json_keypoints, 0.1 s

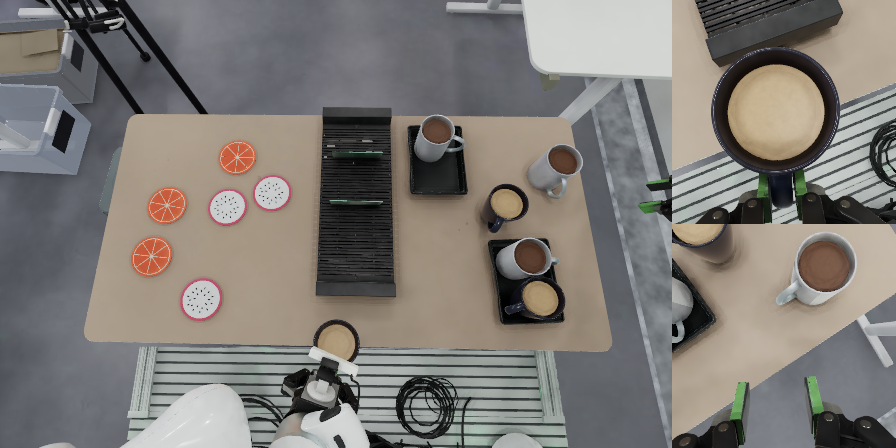R 553 -592 198, 19 34 -92, 87 -50 0, 42. L 220 28 128, 42 -14 -90, -31 -95 1, 16. Camera 294 2 855, 29 2 -96, 1 -100 -2
{"right": {"points": [529.5, -632.2, 309.1, 525.7, -576.5, 198.4, 579.4, -607.3, 198.4]}, "left": {"points": [169.9, 44.9, 235.1, 214.9, 10.7, 127.7, 226.0, 45.2, 127.5]}}

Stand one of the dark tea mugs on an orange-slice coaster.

{"right": {"points": [529.5, -632.4, 309.2, 525.7, -576.7, 198.6, 579.5, -607.6, 198.5]}, "left": {"points": [183.1, 90.7, 234.8, 235.2, 74.9, 127.4, 237.2, 95.1, 127.3]}}
